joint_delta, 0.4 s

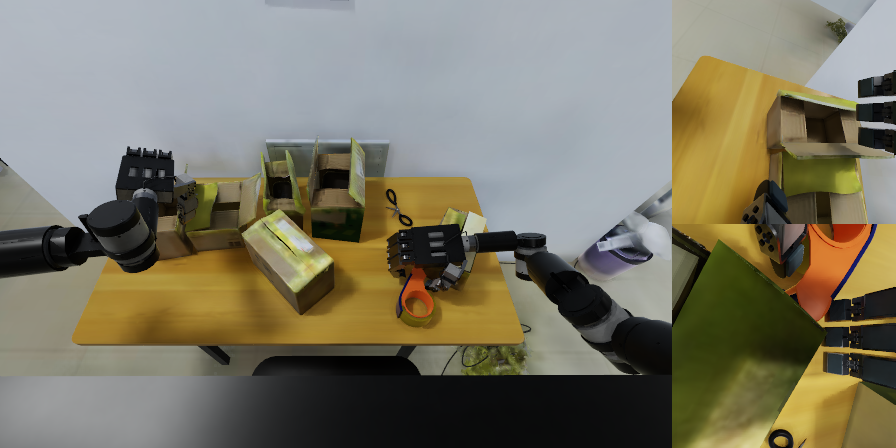R joints 123 -70 -35 -17 41 97 -142, 444 -227 42, 6 -13 -99, -63 -78 7, 57, tips -112 -58 136, -119 -124 136, -94 -143 137, -70 -162 130. L joints -131 -35 -15 115 28 -98 108, 551 416 228, -20 22 -96, 57 82 7, 114, tips -110 43 144, -160 173 129, -134 195 129, -108 213 121. Torso joints 27. Base. Head 0 54. Camera 42 2 860, 58 0 -81, 0 -100 0

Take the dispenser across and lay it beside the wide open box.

R502503500504499499499502i498498501m498498501r498498500 Lt500501500i501499500m500499500r501499500 B500500500 E500500
